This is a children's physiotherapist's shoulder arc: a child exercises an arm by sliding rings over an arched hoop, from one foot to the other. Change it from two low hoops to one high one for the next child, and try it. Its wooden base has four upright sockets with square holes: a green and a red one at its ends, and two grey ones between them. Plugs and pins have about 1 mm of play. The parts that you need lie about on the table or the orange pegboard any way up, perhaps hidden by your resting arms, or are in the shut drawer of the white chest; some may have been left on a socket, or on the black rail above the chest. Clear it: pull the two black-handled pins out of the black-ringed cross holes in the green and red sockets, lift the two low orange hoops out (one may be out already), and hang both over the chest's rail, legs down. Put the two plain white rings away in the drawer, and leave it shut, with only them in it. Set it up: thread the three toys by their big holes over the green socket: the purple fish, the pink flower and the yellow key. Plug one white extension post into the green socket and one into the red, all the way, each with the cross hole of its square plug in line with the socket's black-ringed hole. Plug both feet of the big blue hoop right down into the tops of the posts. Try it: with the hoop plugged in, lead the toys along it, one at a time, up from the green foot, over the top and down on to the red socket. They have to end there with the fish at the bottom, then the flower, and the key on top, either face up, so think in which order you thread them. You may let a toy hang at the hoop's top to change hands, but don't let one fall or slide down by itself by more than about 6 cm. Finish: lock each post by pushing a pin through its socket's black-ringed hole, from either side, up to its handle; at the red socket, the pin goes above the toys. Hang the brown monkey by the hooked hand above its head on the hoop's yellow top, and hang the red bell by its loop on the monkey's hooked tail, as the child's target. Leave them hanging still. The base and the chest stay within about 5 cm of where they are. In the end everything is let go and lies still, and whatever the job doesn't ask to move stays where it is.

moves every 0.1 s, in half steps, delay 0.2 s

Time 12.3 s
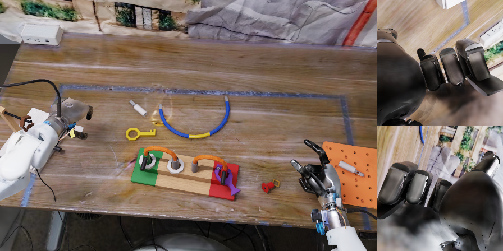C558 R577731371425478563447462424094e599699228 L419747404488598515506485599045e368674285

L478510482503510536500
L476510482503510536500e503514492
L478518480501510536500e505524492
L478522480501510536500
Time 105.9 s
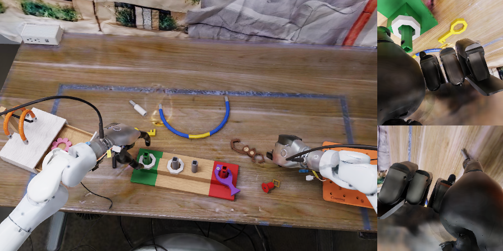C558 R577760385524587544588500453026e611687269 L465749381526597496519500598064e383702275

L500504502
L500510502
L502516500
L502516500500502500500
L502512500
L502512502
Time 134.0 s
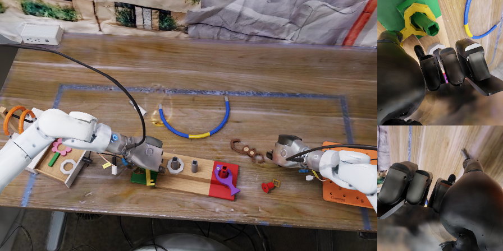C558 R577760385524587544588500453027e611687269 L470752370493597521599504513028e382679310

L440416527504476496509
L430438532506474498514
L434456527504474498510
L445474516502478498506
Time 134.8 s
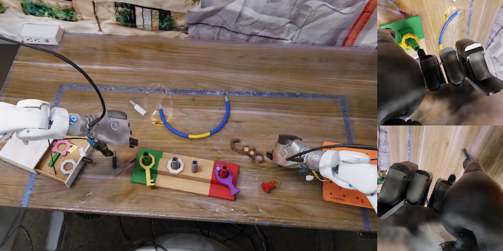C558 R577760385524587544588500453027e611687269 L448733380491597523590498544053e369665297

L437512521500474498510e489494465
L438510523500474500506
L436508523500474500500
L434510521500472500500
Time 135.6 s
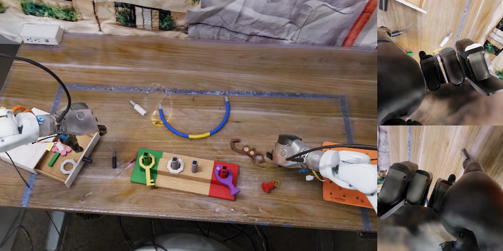C558 R577760385524587544588500453027e611687269 L425736388485597519570497572063e365659286

L443522519500478502500
L445534518498476502500
L449540516498478502500e505550488
L457546514498482502500e509566487
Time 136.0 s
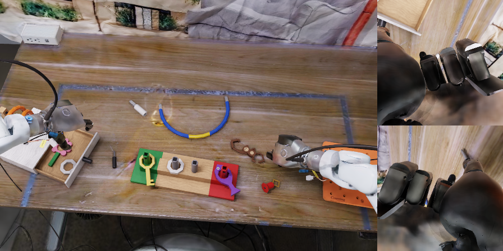C558 R577760385524587544588500453027e611687269 L413740392481597516556498583065e365662283

L465546511500484498500
L467540511500486500500
L473536508498488500500e513550493
L484526503498492500500e515554493
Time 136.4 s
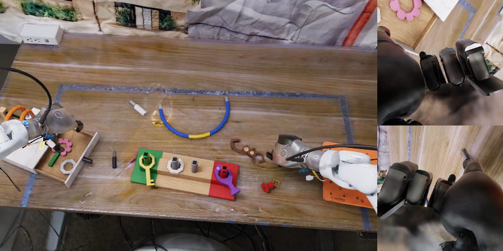C558 R577760385524587544588500453027e611687269 L405749395478597513547499588065e366671281

L490516505500494498500
L487512507500494500500
L484518503500494500500
L488516503500494500500e512530495
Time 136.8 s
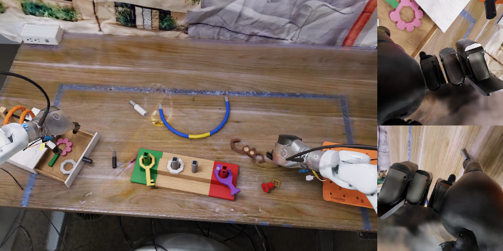C558 R577760385524587544588500453027e611687269 L402754396477597511543500590065e368678280

L490514503e512532495
L492512503500496500500
L488510503
L490510503500496500500
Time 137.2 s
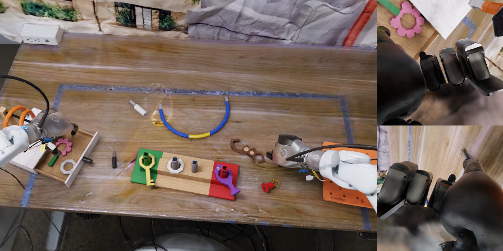C558 R577760385524587544588500453027e611687269 L400756396476597511540500592065e370682280

L494508500
L498504500
hold
hold
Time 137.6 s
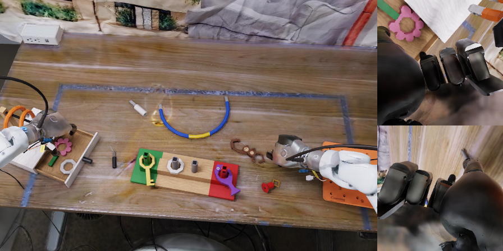C558 R577760385524587544588500453027e611687269 L399757397476597510539500592065e370683280

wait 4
L500506500
L498512500
L498516500
L498516500
L500512500
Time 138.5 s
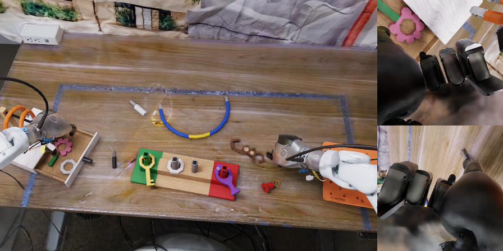C558 R577760385524587544588500453027e611687269 L399759397476597510538500592065e371683280

L500512500
L500512500
L500514500
L500516500
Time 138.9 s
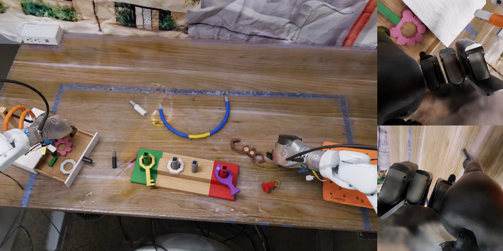C558 R577760385524587544588500453027e611687269 L398762397476597510538500592065e371684281

L500516500
L500516498
L500510500
L500510500
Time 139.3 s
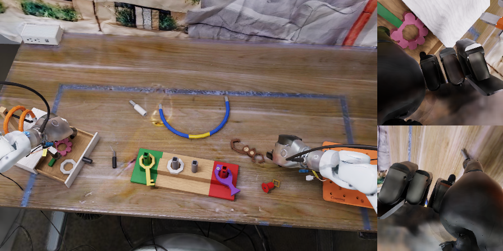C558 R577760385524587544588500453027e611687269 L398765397476597510538500592065e372685281

L500512500
L500516500
L500514500
L500512500
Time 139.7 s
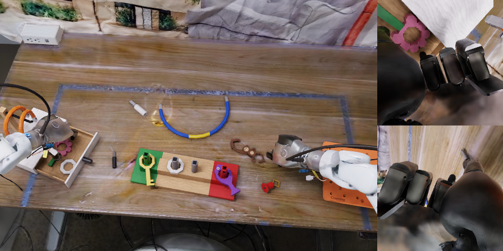C558 R577760385524587544588500453027e611687269 L398767397476596510538500592065e372686281

L500510500
L502506498
L500500500
hold
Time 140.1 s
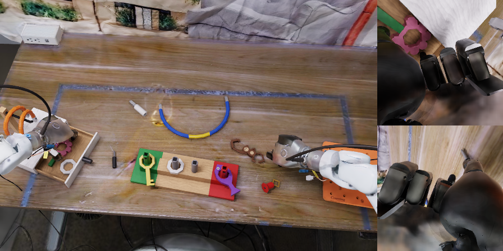C558 R577760385524587544588500453027e611687269 L397768398476596511538499592066e373687282

hold
hold
L500502498500500500487
L500502498500500500487
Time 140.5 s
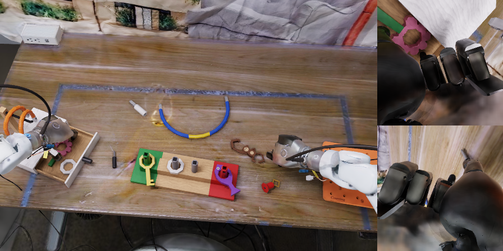C558 R577760385524587544588500453027e611687269 L397768398476596510538500592066e373687282

L500500500500500500494
hold
hold
hold
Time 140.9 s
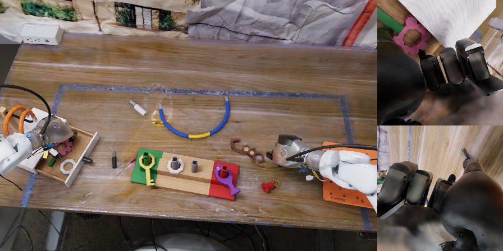C558 R577760385524587544588500453027e611687269 L397768398476596510538500592055e373687282

hold
L500502498500500500460
L500502500500500500460
L500502500500500500460
L500502500500500500460
L500502498500500500460
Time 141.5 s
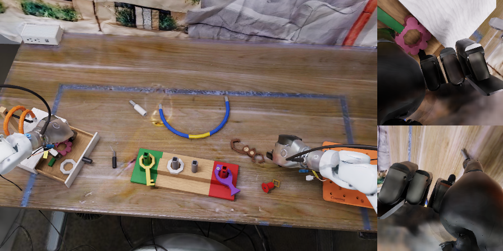C558 R577760385524587544588500453027e611687269 L397768398476596510538500592051e373687282

hold
L504494498
L506486498
L514478495
L518474495
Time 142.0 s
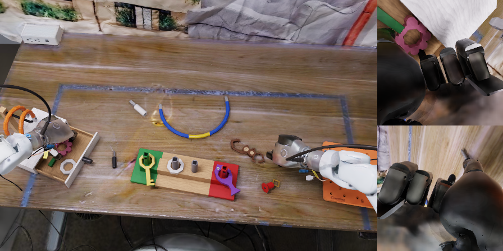C558 R577760385524587544588500453027e611687269 L398768397476597510538500592051e373687281

L521472492
L519470492
L516462495
L514456497
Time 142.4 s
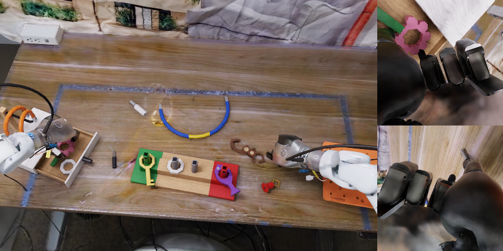C558 R577760385524587544588500453027e611687269 L402763396476597510538500592051e371685280

L532448493502510500490
L549442490502516500490
L561448487502520500490
L565458487502522500490
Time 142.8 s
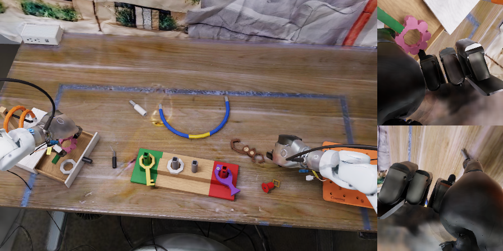C558 R577760385524587544588500453027e611687269 L408754394477597511543500590051e370683279

L567462485500522500490e505506512
L542474493500514500490e507512507
L546476494502514500490
L555474490502518500490
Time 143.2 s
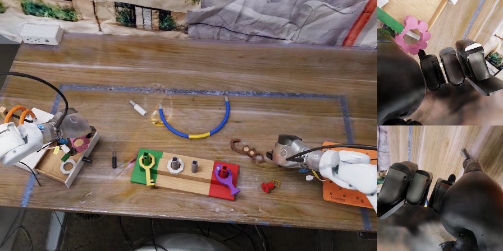C558 R577760385524587544588500453027e611687269 L419748391479597514555500584051e370682281

L573472484502524500490
L545482490500514500490
L547484490500514500490
L559484487500520500490
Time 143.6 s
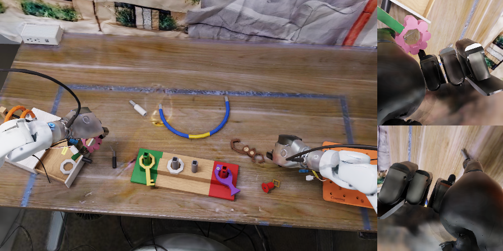C558 R577760385524587544588500453027e611687269 L429743389480597517564500577051e371682284

L577480482500524498490
L547486490500514500490
L549490490502516500490
L561490485502520500490
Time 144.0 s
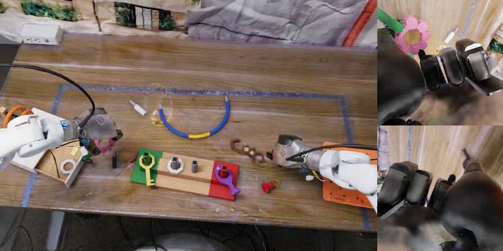C558 R577760385524587544588500453027e611687269 L440741386483597518572500569050e373683288

L577488480500524498490
L547492488500516500490
L547496490500516500490
L551500488500518500490
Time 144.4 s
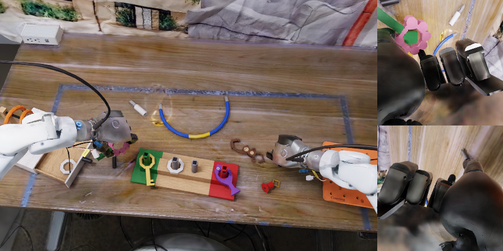C558 R577760385524587544588500453027e611687269 L451739383485597521581500559050e376686293

L557502485500518498490
L543502490500514500490
L528500494500510500490
L522502496500508500490
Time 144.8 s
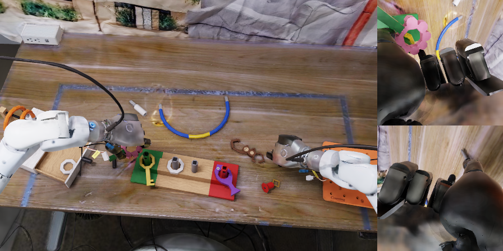C558 R577760385524587544588500453027e611687269 L461740380488597522587500550050e379688297

L520504496500506500490
L522502494500506500490
L518502497500506500490
L516502497
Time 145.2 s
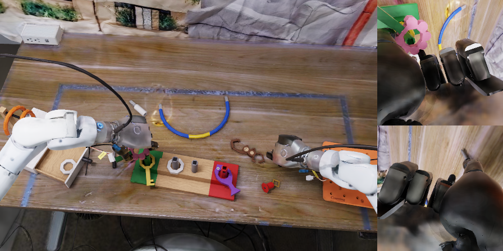C558 R577760385524587544588500453027e611687269 L465740379489597522589500546050e381689299

L514502497500504500490
L514502497500506500490
L514500499
L508500501
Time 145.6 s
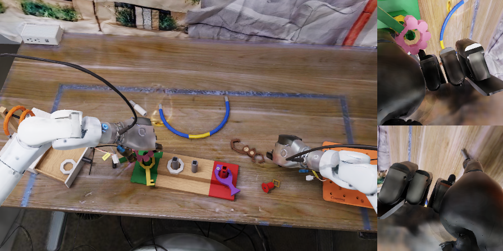C558 R577760385524587544588500453027e611687269 L467741378490597522591500542050e382690301

hold
hold
hold
hold
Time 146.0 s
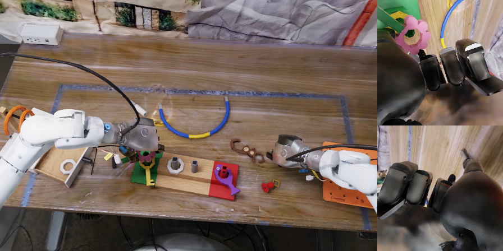C558 R577760385524587544588500453027e611687269 L469741378490597522591500542050e383690301

L500508502
L500518502
L500532498500502500490
L500540496
L502528494
L502522494
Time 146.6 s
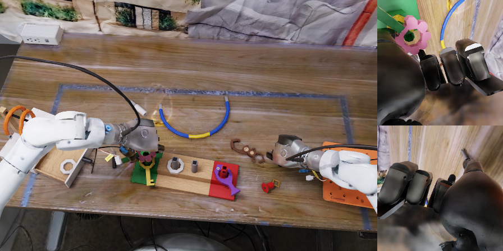C558 R577760385524587544588500453027e611687269 L468746379490597524591500541050e384691301

L502522496
L500526496
L502522496
L502514496
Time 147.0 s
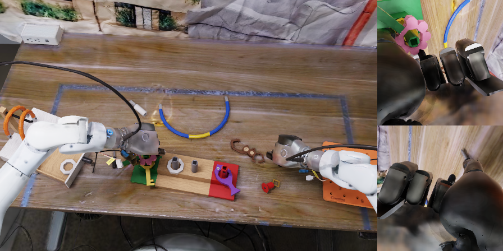C558 R577760385524587544588500453027e611687269 L468750379490597523591500541050e385693300

L502512496
L500514496
L500518496
L502516496
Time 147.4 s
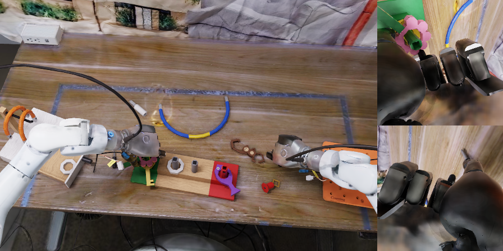C558 R577760385524587544588500453027e611687269 L468752379490597523591500541050e385694300

L502510494498500500519
L502504496498500500519
L500502496500500500516
hold
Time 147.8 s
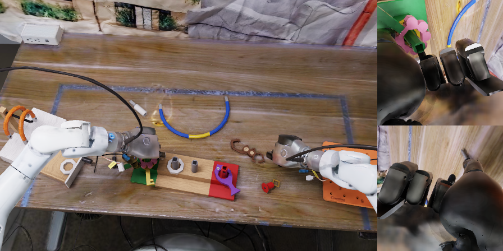C558 R577760385524587544588500453027e611687269 L468754379490597523591500541060e386694300

hold
hold
hold
hold
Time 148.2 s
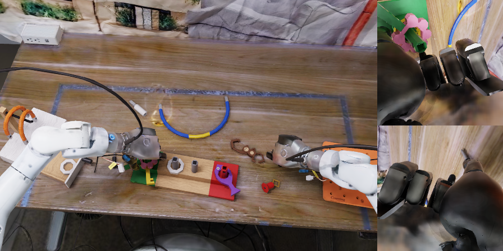C558 R577760385524587544588500453027e611687269 L468754379490597523591500541062e385694300

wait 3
L502482498
L502464496
L512442497498498498500
L518428501496496496500
L541438505491492493505
L555456506485486491505
